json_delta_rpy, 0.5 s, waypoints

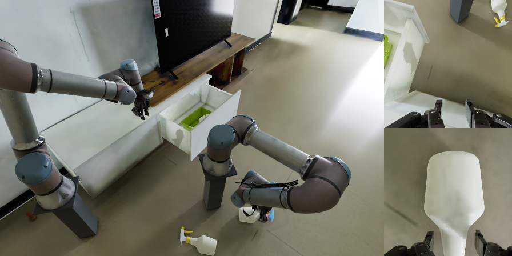R -163 -637 57, 1 1 -100, 95 -33 1, 60. L 333 -49 541, -8 -9 -99, -80 60 1, 36. Camera -603 -117 1314, 70 -16 -69, -22 -98 0

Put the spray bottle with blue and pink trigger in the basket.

{"right": {"position": {"x": 0.0, "y": 0.0, "z": -8.0}, "rotation": {"roll": -0.1, "pitch": 0.2, "yaw": 0.1}}, "left": {"position": {"x": 0.3, "y": 0.8, "z": -0.6}}}
